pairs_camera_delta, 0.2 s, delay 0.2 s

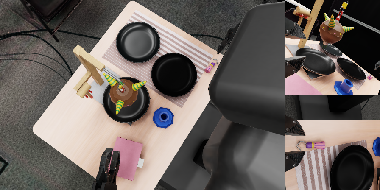R 358 -185 1045, -37 58 72, -75 -65 13, 34. L -111 214 871, 17 -88 44, 46 46 76, 40. Camera 1058, 0 -21 -98

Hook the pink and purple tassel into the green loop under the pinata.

R: position x=-3 y=+4 z=+1 rotation rx=-0.3 ry=-0.1 rz=-0.2 grip=+1 | L: position x=+0 y=+0 z=+0 grip=+1
